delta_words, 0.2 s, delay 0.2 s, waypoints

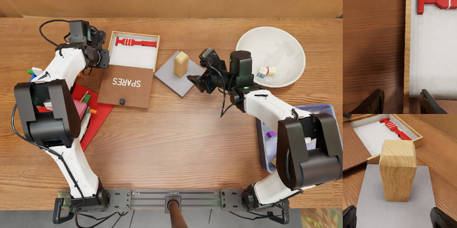R 96 691 378, -67 51 55, 64 2 77, 70. L -262 754 463, 4 88 47, 99 1 -10, 30. Camera 816, 1 95 30, 100 -1 0

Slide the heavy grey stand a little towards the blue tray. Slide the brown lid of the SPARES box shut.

R left 10 away 10 cw 1 close 1 L right 4 up 8 away 14 tipaway 2 cw 1 tipright 1 close 1
